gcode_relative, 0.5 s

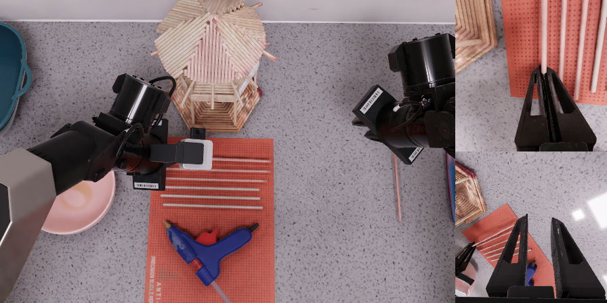R 412 -203 134, 30 22 -93, -58 -73 -36, 19. L 398 84 29, 21 -35 -91, -97 4 -24, 4. Camera 149 7 857, 30 -2 -95, 0 -100 2

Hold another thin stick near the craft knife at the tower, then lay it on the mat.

T1 G91 G1 X21.8 Y-41.0 Z-31.1 A-7.5 B5.8 C17.3 S19.9
T2 G91 G1 X-0.3 Y-0.1 Z-5.0 A0.0 B0.3 C0.3 S18.6
